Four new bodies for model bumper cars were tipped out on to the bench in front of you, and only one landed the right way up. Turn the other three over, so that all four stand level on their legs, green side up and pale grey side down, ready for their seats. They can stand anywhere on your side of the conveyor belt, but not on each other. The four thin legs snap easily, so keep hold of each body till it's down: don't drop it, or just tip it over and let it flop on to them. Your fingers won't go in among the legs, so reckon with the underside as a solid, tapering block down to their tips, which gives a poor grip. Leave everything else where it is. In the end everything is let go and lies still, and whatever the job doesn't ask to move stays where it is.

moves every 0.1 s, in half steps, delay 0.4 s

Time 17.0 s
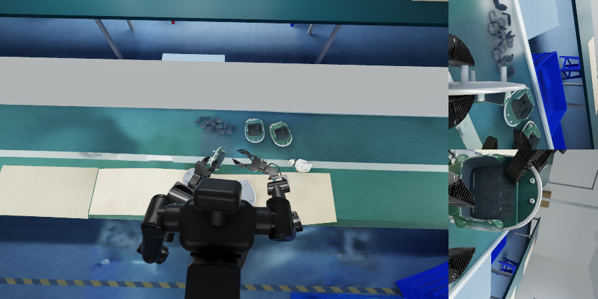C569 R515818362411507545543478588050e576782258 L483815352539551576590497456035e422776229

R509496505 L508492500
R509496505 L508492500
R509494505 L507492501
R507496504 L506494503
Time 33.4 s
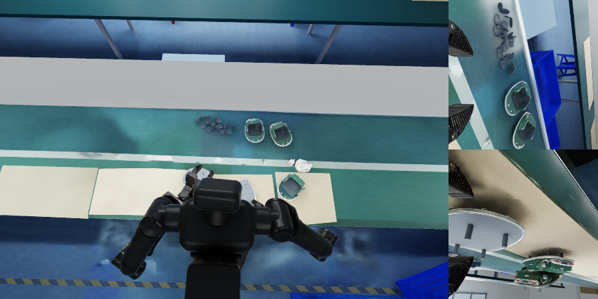C569 R546864296425540553467408522073e606757237 L476802335542550576589494455061e404760217

R475498518
R483498512501498501460
R488494508501498501460
R495486506501500501460
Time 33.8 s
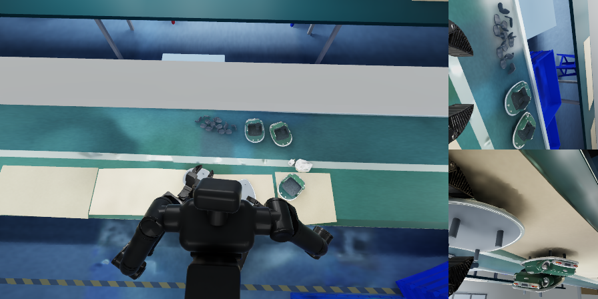C569 R539866301426540554467408522073e603761239 L476802335542550576589494455061e404760217

R503486503499502499460
R504476498499502499460
R506466497499500499460
R504464496500500500460
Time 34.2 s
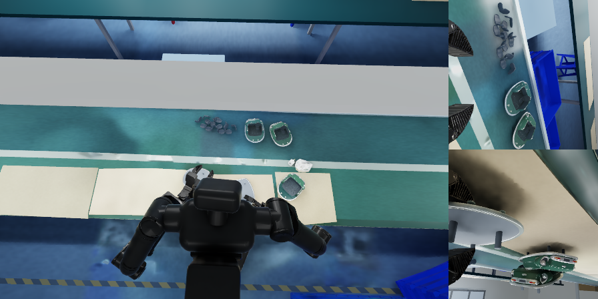C569 R536865303424538553468408520052e602762239 L476802335542550576589494455061e404760217

R506466497500500500460
R504474496499500499461
R503480497499500499464
R503490497500500500465
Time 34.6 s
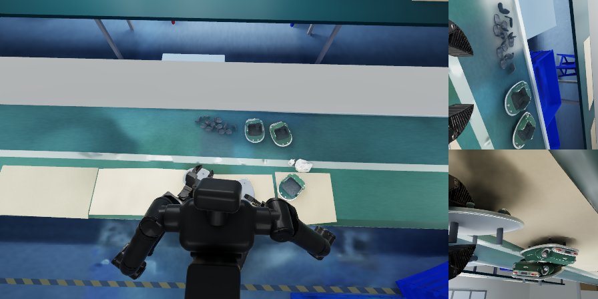C569 R535859304425538554468408521042e605758238 L476802335542550576589494455061e404760217

R501494499500500500466
R499496501501500501466
R499496504
R499496504
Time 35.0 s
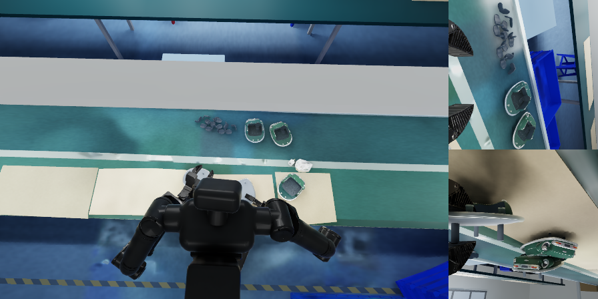C569 R536855303425539553467408521035e609754237 L476802335542550576589494455061e404760217

R499496504
R497496503
R497496503
R497496503
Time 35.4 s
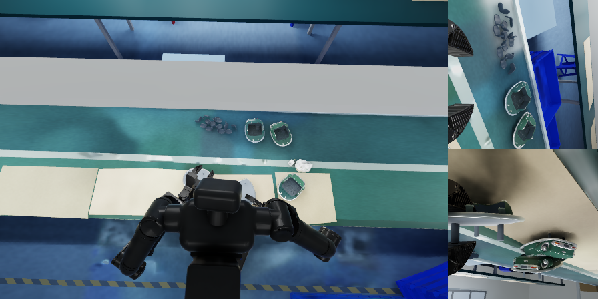C569 R536855303425539553467408521035e609754237 L476802335542550576589494455061e404760217

R499496501
hold
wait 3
R499488504496500502490
R495476509494502503490
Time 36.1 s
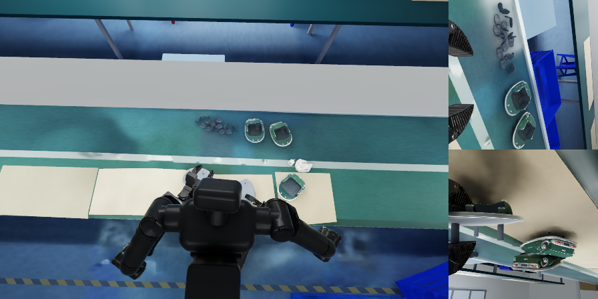C569 R536854303425539553468408521035e609753237 L476802335542550576589494455061e404760217

R484466520488502510490
R474462528481504518490
R469458542478504521490 L500504500509500503489
R466460551477504522490 L499508501514500505489
R462460552477504522490 L500522494520502508491
R464462554475506524490 L500524497529502510500
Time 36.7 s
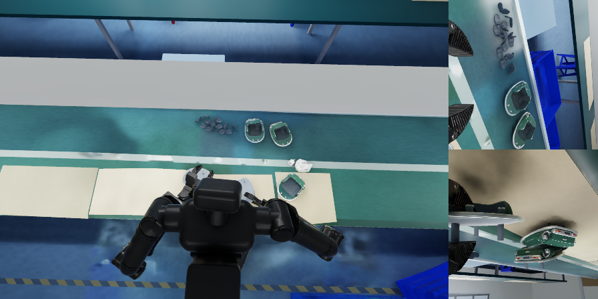C569 R534849306424538552474408529035e611752239 L476802335542550576589494455061e403760217

R464462551474506525490 L500532492529502513500
R464466551475506524490 L500532494532500513500
R462466549475504524490 L500530497534502513500
R462464547473504524490 L500530497533502514500
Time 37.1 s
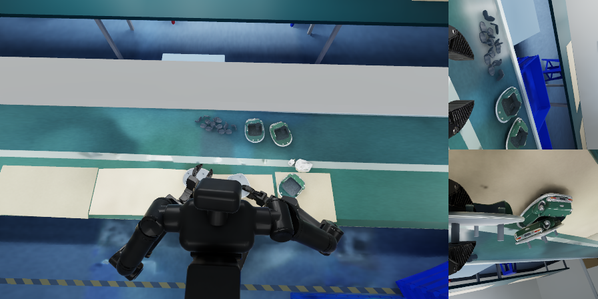C569 R527841315420535548490412547035e611754244 L476803336540539583589504455051e401758217

R462462547474506525490 L499528501533500514500
R461462545475506524490 L500528503533500512500
R459464544474504525490 L499528501534502513500
R461462548474504525490 L497528503534502513500
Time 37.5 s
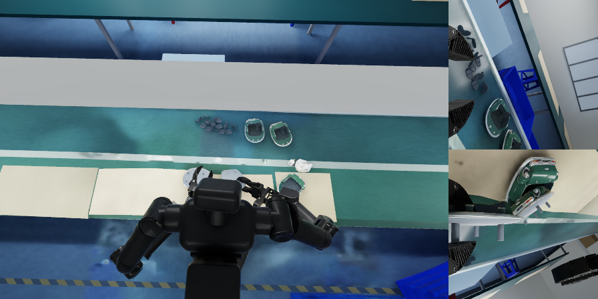C569 R519834325416530546507423564035e608759248 L475807336537521590588524458050e401760219

R459462547475504524490 L499526504533502512500
R465464541478504521490 L500524506530502512500
R471472525486502515490 L502518504520500508500
R475476521491502513490 L500514503516500507500
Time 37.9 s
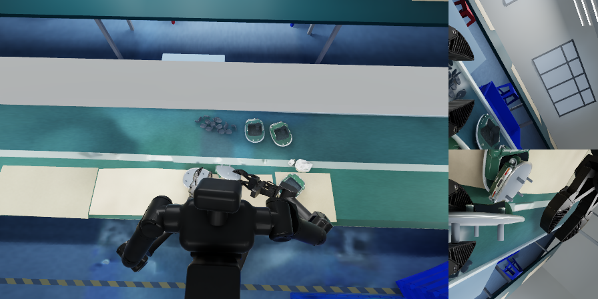C569 R512827335414524545523441577035e604764252 L474812336537500593584542467050e404766225

R478478518488500513490 L503510500517500505500
R479478519489500512490 L500512503514500505500
R484482515492500509490 L503510503512502505500
R485484510495500509490 L501506501510502504500
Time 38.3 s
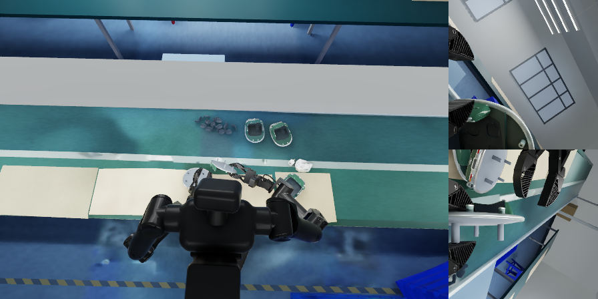C569 R506821343413520545533456583035e601767255 L474815337538485591581554476050e407773232

R486486509496500507490 L501504501507500501500
R488488508495500506490 L504504501507500501500
R489488506495500506490 L504504501506500503500
R486484506496500507490 L503506500506500503500
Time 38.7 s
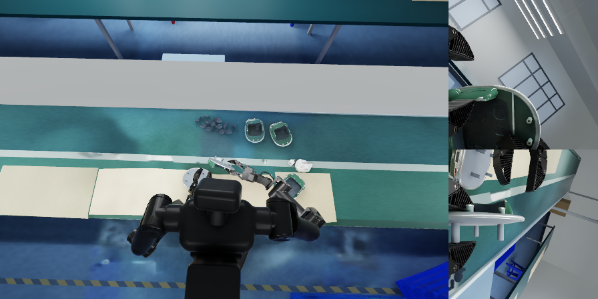C569 R504819347412517545537465586035e599769257 L473817337539477589578559481050e409776237

R489486506497498506490 L503504500506500503500
R492490503 L503502500
R494494500
R497496497
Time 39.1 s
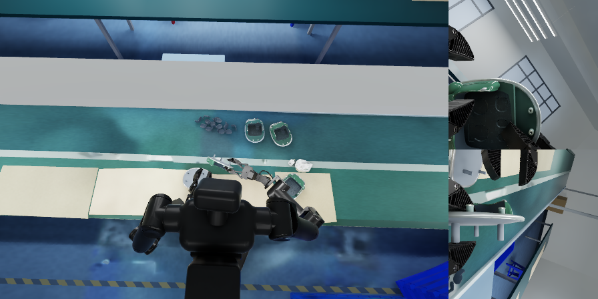C569 R502817349412516545539470587035e598770257 L473818337539473588577561484050e410777239

R497496497
R497496497
R497496497
hold
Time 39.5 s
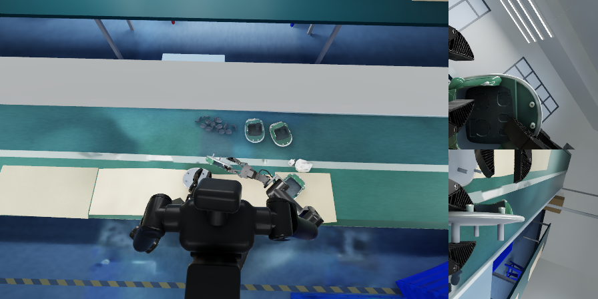C569 R501816349412515545539471587035e598770258 L473818337539472588577562485050e410777240

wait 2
L508496512
L512494525
L516486539
L517486543
L516486539
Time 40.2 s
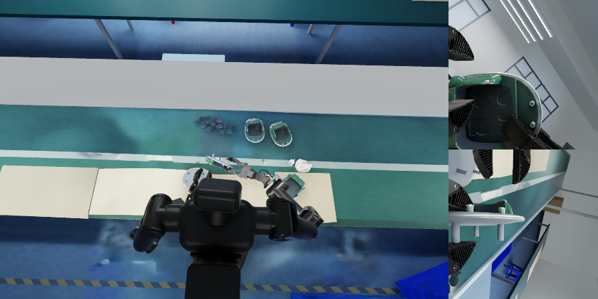C569 R501816349411515544539471588035e598770258 L474818337540472587577562485050e410778241

L511488532
L509490525
L508492521
L506494520
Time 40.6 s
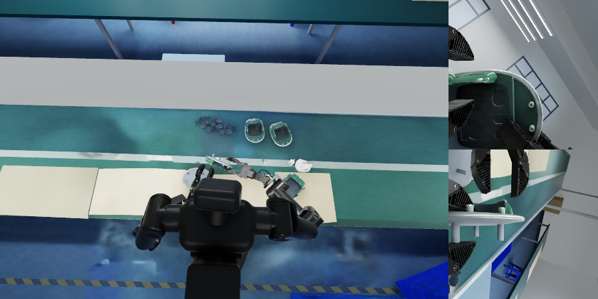C569 R501816349411515544539471588035e598770258 L477817344540472587577562485050e412779243

L506494517
L503496511
L503496511501500499460
L503496514501500499460
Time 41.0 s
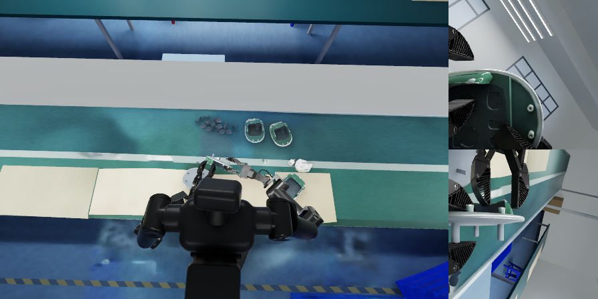C569 R501816349411515544539471588035e598770258 L479815349540472587577562485050e414780245

L503494514500500500460
L503496508500500500477
L503500503500500500484
L503500503500500500484
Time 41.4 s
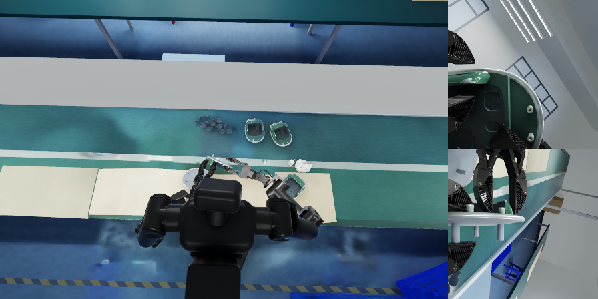C569 R501816349411515544539471588035e598770258 L480814351540471587577562485032e414781246

L501500501500500500484
hold
hold
hold
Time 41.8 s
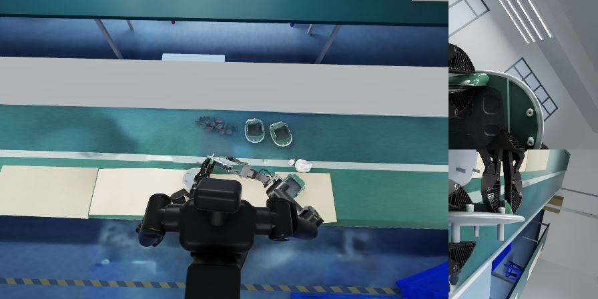C569 R501816349412515545539471587035e598770258 L480814352539471587577562486017e415781247

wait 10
R499502499500500500528
R499502499500500500528
R499504499499500499525
R506512503497502497511 L500494503
R506508503 L500494503
R506506503 L499494501
R504504501
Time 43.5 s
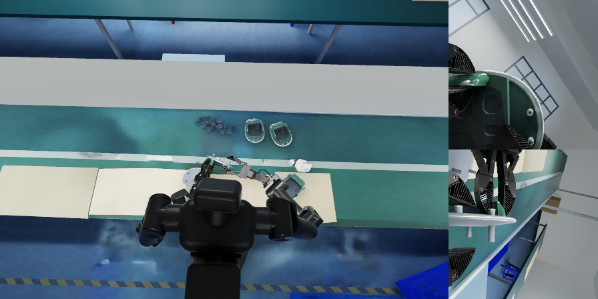C569 R500814349411513544539471587055e598770258 L481815352540472587577562485017e415781247

R504504501
R513500495
R524498489
R542492479 L485506505497504506490
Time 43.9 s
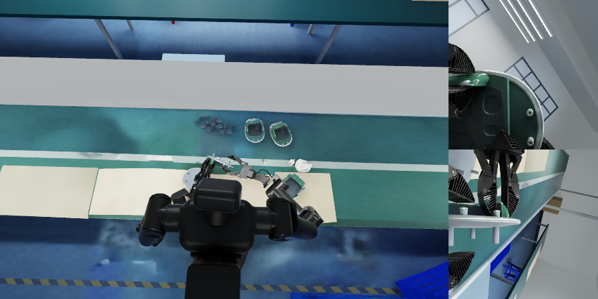C569 R500815349411514544539471587062e598770258 L481814352539471587577562486017e415781247

R557490471 L471510511495506512490
R542496479 L474508511496504510490
R540496477 L465510517495506514490
R553490470 L450518524491512522490
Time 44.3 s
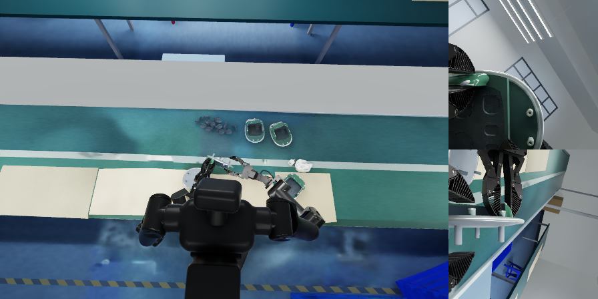C569 R504815348412514544539472587062e600768257 L481814352540472587577562485017e414781247

R547494476 L447514525494508519490
R532498483 L451510523495508520490
R528496485 L447514527491512524490
R525498488 L443514529494510521490
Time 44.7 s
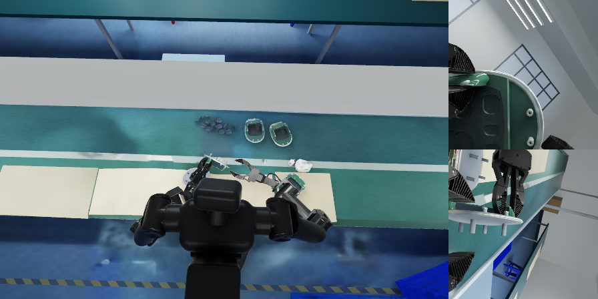C569 R514813343412514544539471587062e605763254 L475817355548480586569568477017e408778248

R511500494 L444510525494510521490
L440514523491514524490
L444508522492510520490
L444504513492510520490
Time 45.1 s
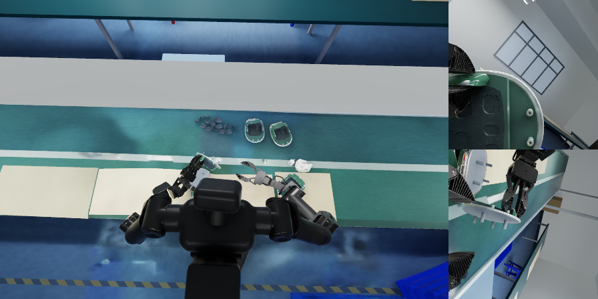C569 R521812339412514544539471587062e609759252 L464820359556493582556576468017e397773251

L436506501491514524490
L442502503494508521490
L445500498494508521490
L439502487490514523490e461452504
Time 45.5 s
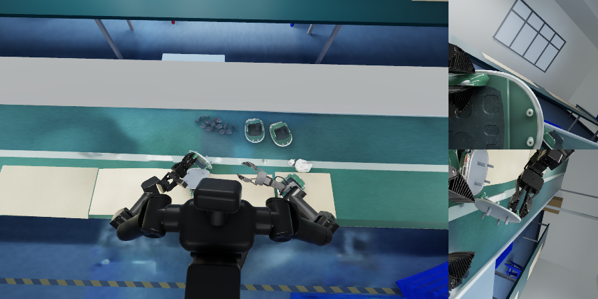C569 R522812339412514544539471587062e610758252 L454823363563507577541581459017e388767255

L439502495492510520490e470462505
L440500496492508520490
L433504490490512526490
L442502495494510521490
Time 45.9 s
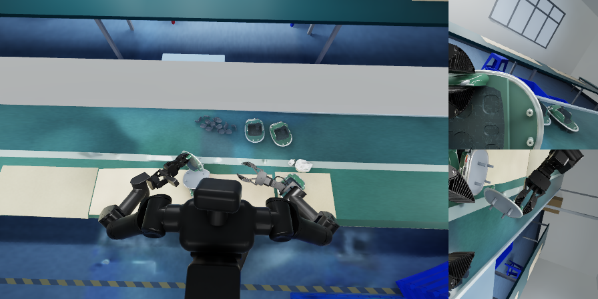C569 R522812339412514544539471587062e610758252 L443824361568522570524584451017e379758257

L443500496494510519490
L433504490490512523490
L438500499494508521490
L439500498494510521490
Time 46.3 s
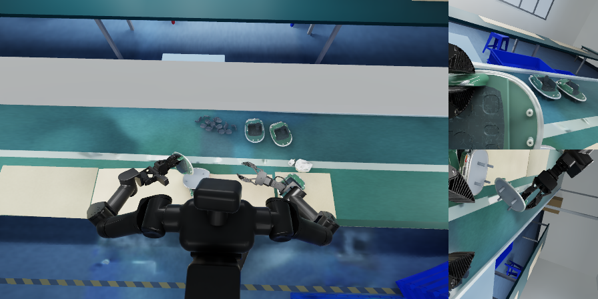C569 R522812339412514544539471587062e610758252 L430825359569537563506583444017e373748259

L432504488490512526490
L436502498492508523490
L440500496492510520490
L432502491491512524490
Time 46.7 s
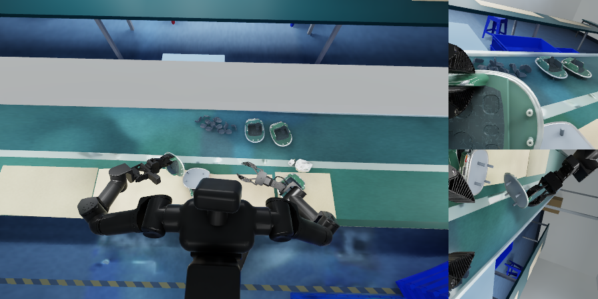C569 R522812339412514544539471587062e610758252 L420825357567550554489579440017e368740263

L436500501494508521490
L439500498492510523490
L429502491490512526490
L435498499494508521490
